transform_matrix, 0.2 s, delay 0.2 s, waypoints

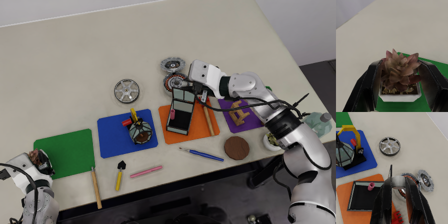R 429 -64 181, 53 71 -46, 85 -41 34, 17. L 342 376 87, 87 35 -35, 37 -93 -1, 43. Camera 68 60 712, 47 -10 -88, -20 -98 0
right matrix: -0.051 0.846 0.531 0.429 0.572 -0.411 0.710 -0.064 0.818 0.340 -0.463 0.181; gripper: 0.017
left matrix: 0.330 0.372 0.867 0.342 0.121 -0.928 0.352 0.376 0.936 -0.011 -0.352 0.087; gripper: 0.043

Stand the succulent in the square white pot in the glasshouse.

right matrix: -0.058 0.844 0.534 0.428 0.579 -0.407 0.707 -0.063 0.813 0.350 -0.465 0.180; gripper: 0.015
left matrix: 0.315 0.304 0.899 0.331 0.106 -0.953 0.285 0.322 0.943 0.006 -0.332 0.097; gripper: 0.032
